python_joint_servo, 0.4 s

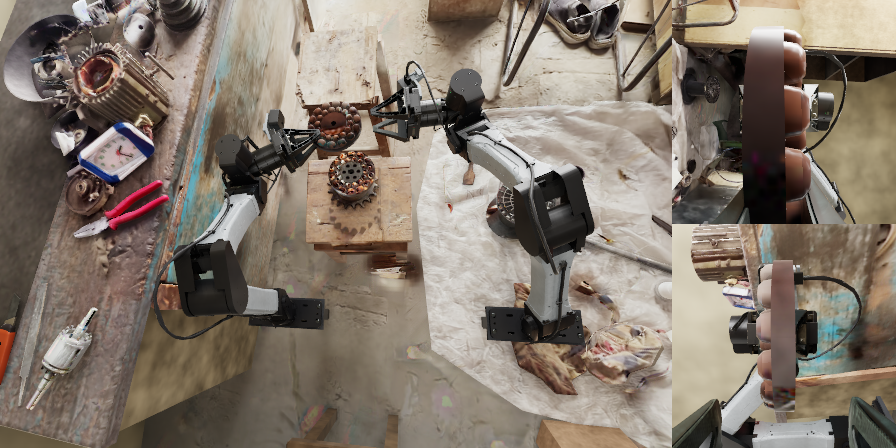R joints 24 124 90 37 -71 94, 424 52 264, -9 100 1, -4 1 -100, 63. L joints 6 90 48 41 71 -90, 385 192 269, 42 -91 -1, 4 0 100, 22. Camera 2 1 945, 25 19 -95, 5 -98 -18
right.servo_j([0.412, 2.170, 1.570, 0.649, -1.241, 1.649])
right.gripper.move(0.063)
left.servo_j([0.108, 1.574, 0.830, 0.716, 1.247, -1.578])
left.gripper.move(0.022)

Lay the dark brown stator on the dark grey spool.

right.servo_j([0.495, 2.217, 1.673, 0.594, -1.158, 1.633])
right.gripper.move(0.064)
left.gripper.move(0.000)
